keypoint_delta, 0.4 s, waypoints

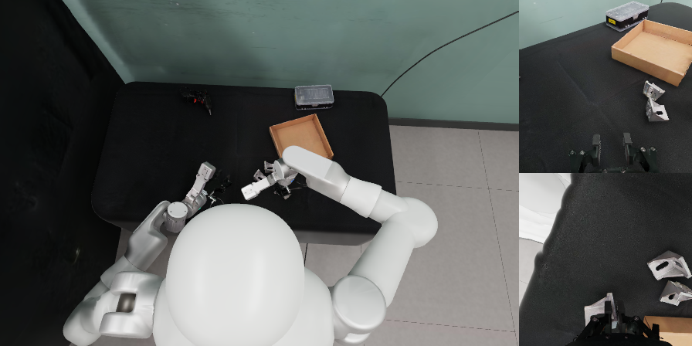R 59 1076 342, -12 99 2, -42 -7 91, 7. L -139 1053 386, 47 50 73, 84 1 -55, 29. Camera 1153, -1 94 35, 100 1 0

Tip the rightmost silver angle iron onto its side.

R467502477544498543542498526 L500500500496500503504500498
